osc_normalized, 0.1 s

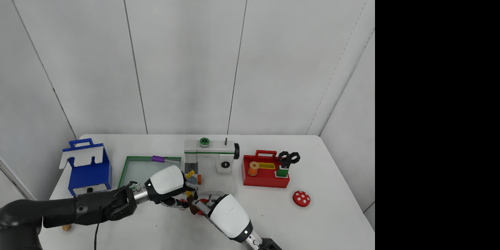R 362 -27 162, 36 69 -62, 20 59 78, 41, tips -61 121 175, -55 185 167, -41 122 106, -58 127 97, -85 124 93. L 399 0 137, -3 -56 -83, 40 -77 51, 21, tips -6 132 184, -6 173 179, 5 124 115, 24 130 113, 45 130 116. Camera 9 5 828, 74 1 -67, 0 -100 -1

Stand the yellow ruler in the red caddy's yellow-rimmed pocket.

[0.013, 0.015, -0.015, 0.000, 0.000, 0.000, 0.22, 0.000, 0.000, 0.000, 0.000, 0.000, 0.000, 0.000, 0.000, 0.000, 0.000, 0.000, 0.000, 0.000, 0.000, 0.000, 0.000, 0.000, 0.000, 0.000, 0.000, 0.000, 1.00, 0.000, 0.000, 0.000, 0.000, 0.000, 0.000, 0.000, 0.000, 0.000, 0.000, 0.000, 0.000, 0.000, 0.000, 0.000]
